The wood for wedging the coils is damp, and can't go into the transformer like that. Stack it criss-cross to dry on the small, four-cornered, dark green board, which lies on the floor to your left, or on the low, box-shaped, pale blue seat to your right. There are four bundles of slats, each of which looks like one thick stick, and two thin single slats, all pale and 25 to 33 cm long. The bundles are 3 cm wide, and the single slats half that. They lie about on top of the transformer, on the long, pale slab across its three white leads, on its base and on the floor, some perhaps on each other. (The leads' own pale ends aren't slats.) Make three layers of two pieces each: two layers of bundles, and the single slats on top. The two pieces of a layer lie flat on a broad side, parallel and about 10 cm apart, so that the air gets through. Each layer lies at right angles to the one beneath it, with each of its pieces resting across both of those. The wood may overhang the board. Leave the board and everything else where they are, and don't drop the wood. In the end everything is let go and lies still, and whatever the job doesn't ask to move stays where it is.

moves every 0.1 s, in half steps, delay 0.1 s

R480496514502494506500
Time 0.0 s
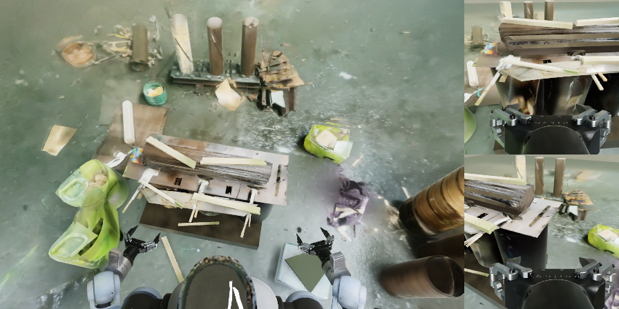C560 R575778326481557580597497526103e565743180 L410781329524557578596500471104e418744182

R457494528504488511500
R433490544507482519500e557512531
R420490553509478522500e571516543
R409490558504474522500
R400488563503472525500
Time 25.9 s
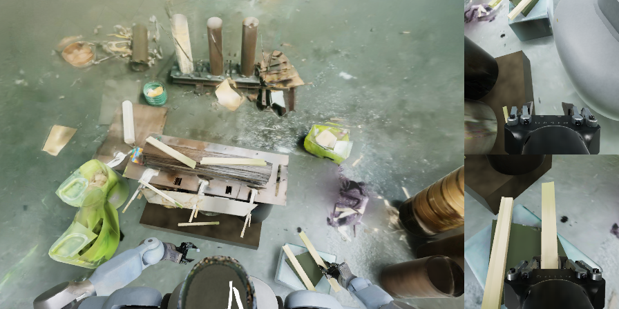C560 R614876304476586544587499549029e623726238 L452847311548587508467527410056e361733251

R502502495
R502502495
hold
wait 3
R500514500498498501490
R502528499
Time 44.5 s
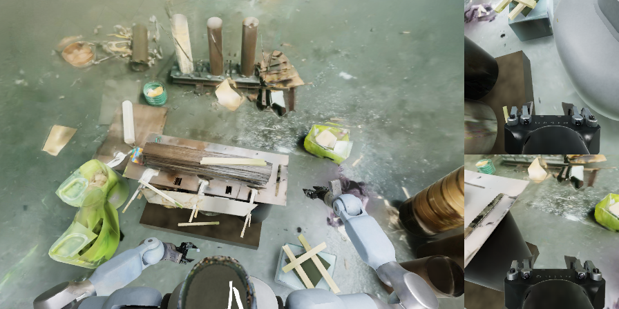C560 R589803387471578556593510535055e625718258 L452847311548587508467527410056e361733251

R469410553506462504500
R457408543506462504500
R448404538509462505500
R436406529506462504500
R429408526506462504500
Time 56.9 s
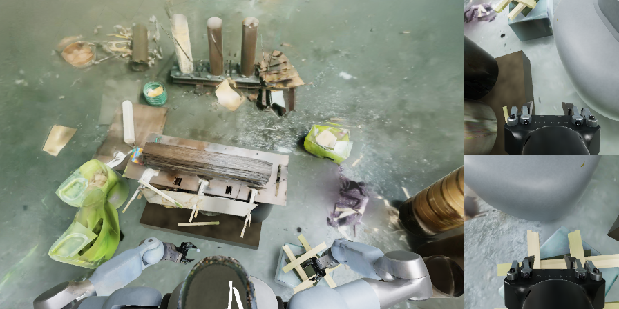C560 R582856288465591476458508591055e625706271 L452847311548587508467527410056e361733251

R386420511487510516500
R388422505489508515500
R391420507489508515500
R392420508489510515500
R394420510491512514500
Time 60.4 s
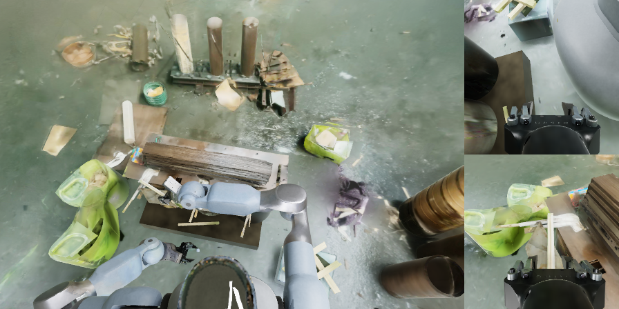C560 R415783369444576533551501586044e548716331 L452847311548587508467527410056e361733251

R501508504
hold
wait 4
R501504497
R500506494502496499500
R499508492e495462509
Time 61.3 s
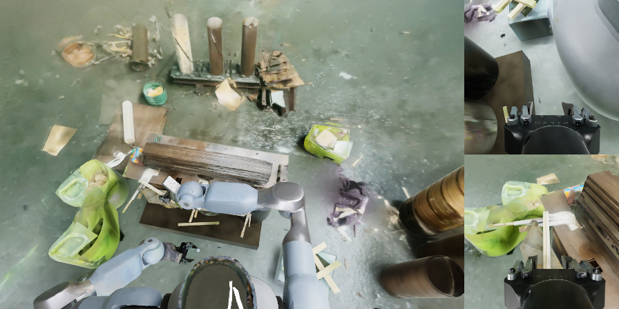C560 R415784368445577533551500586044e546712332 L452847311548587508467527410056e361733251

R500510496e491454510
R503510501
R502510499
R500508500e491478504
R498510501e489474504
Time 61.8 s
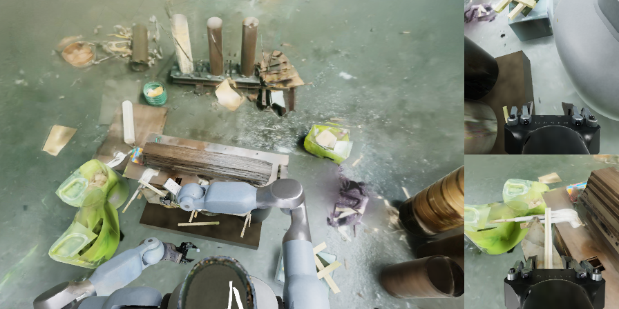C560 R415787368444577532550500586044e545707333 L452847311548587508467527410056e361733251

R501508502
R501506502
R498504501
R497504499e493486503
R499506498e493484503
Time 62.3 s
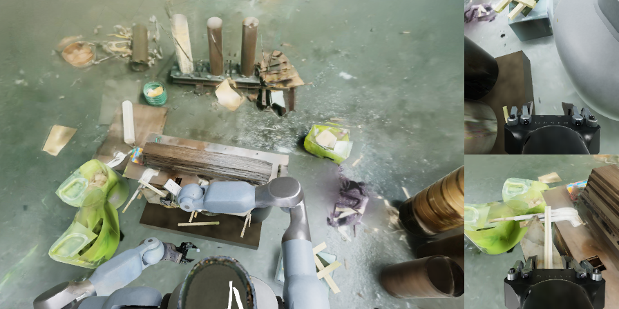C560 R415788368445577532550500586044e544704334 L452847311548587508467527410056e361733251

R501504502
R501506502
R498504501
R499506498
R499506498
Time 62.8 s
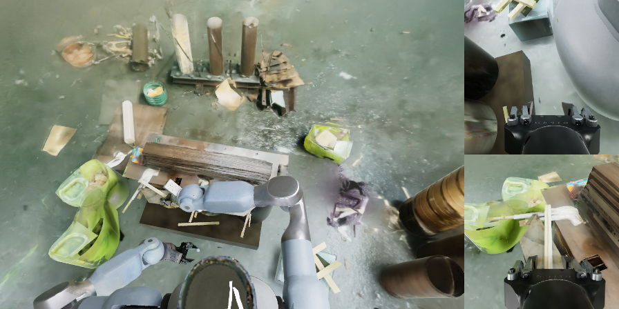C560 R415789368445577533550499586044e543703334 L452847311548587508467527410056e361733251

R499506498
R500504500
R500502500
R499502498499500498460
R500500500500500500460
R500500500500500500468
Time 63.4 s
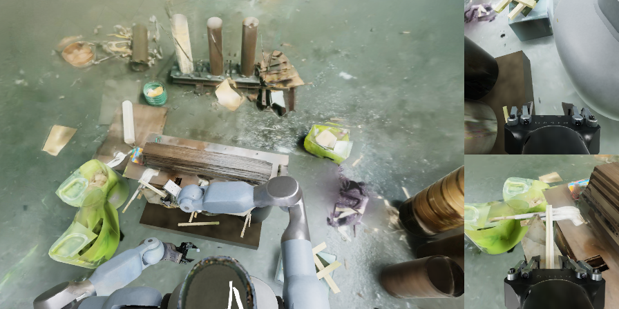C560 R415789367444577532550500587014e543703334 L452847311548587508467527410056e361733251

R501500502500500500487
R500500500500500500487
R500500500500500500487
R510482487493498505490 L494516517499500498500
R520466475487496510490 L489532537500502494500
R543452455483494511490 L479552560501502491500
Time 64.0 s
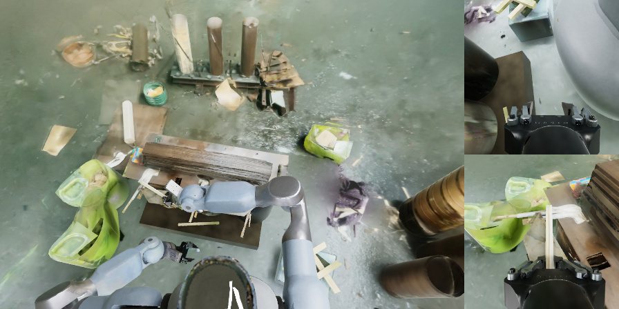C560 R417787365442577528549505587014e549702333 L452850313551586508466528410056e363737253

R556450430483494511490 L469564575500500489500
R570454410485494510490 L463574586500500489500
R574456398485492510490 L459582592498498490500
R579460396487492510490 L451584594497492497492
R579462396488494509490 L447582594495486504492
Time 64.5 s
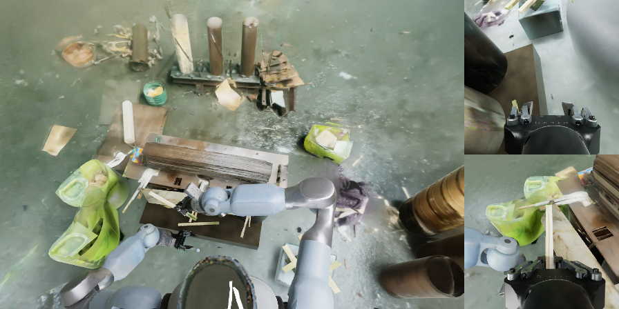C560 R436778345435575515544521587014e573698328 L446867334559580507469530410054e374750263

R580470393488494509490e596474455 L445574590493478514490
R583474394490496506490e596474449 L445572589489472521494
R589486398491496506490 L450562580488472524494e564534552
R590494400490496506490 L453556572488472524500e564528554
R596512406490500506490 L460550563487472522500
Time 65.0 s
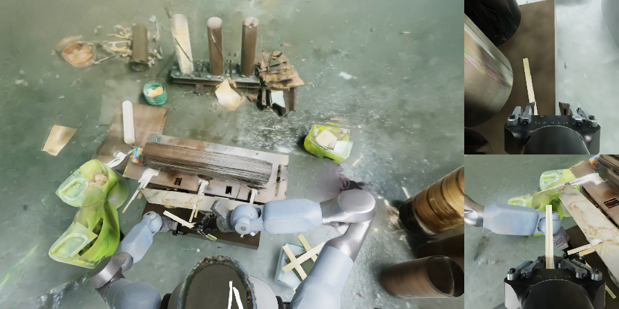C560 R459774321431572506540531586014e599696313 L434885354543590510486518403043e390759277

R597524412493502505490 L463548553487476522500
R599542418493504505490 L472544539488480518500
R594552428493506505490 L478542526489484515500
R594572444494508502490 L482534514492488512500
R590580456496510501490e553520384 L488526507495490509500
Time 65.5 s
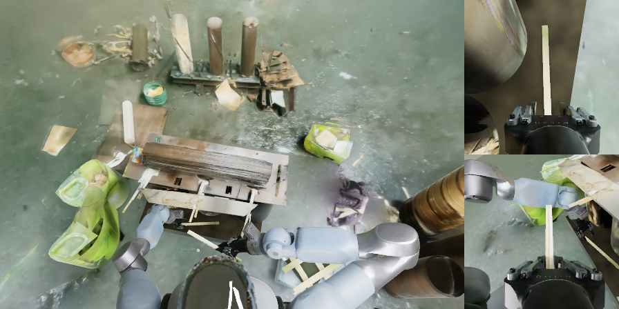C560 R484786304428569507542535584014e620698287 L429895363528596507500507400042e404762289

R589594469497512499490e538520401 L490514502498496505500
R584600480499512498490 L496506500
R583606487499514498490
R584608490501514497490
R591606490503514497490
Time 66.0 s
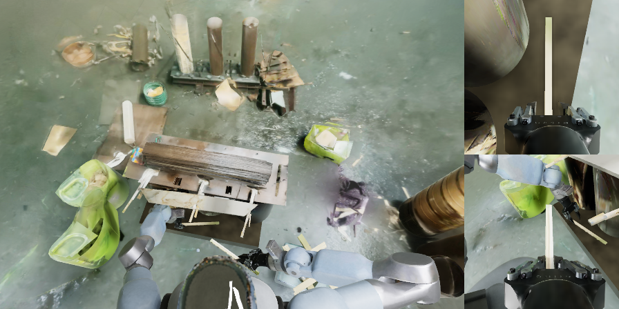C560 R504810299429569515550535579014e627701269 L428897363526596507502506400042e408762292

R595604490503514497490e506518465
R601600488504514494490e506518465
R605594493505516491490
R609586493505516491490
R614584489507516491490
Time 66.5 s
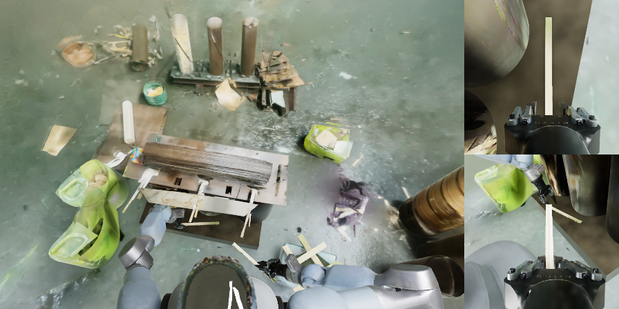C560 R528833297434570527561529573014e628705263 L428897363526596507502506400042e408762292

R622576486506516489490
R623570484506516489490
R627562489508516488490e502512473
R629558483507516486490e502512471
R631552489509518484490
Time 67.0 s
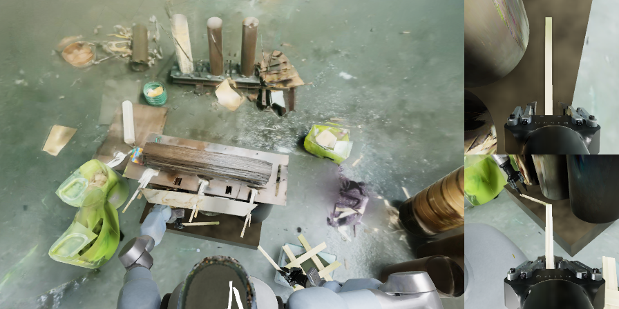C560 R558849293445573541573519565014e628709259 L428897363526596507502506400042e408762292

R629552490509518484490
R615552491507516486490
R604554487505516485490e494534485
R582552491505514485490e493536481
R567548495506514487490
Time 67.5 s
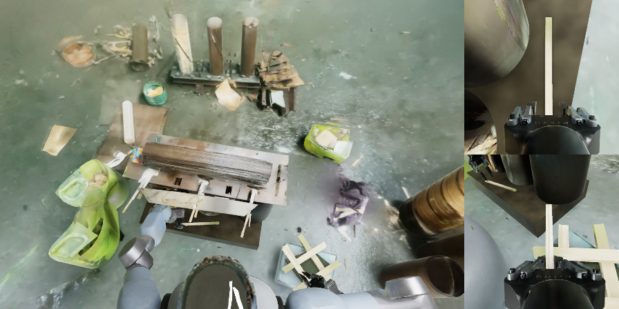C560 R585862290462576552584505555014e626715257 L428897363526596507502506400042e408762292

R539540502503512492490
R525532503502508495490
R509516507503504497490
R505504507e499506487
R501498508e501500487
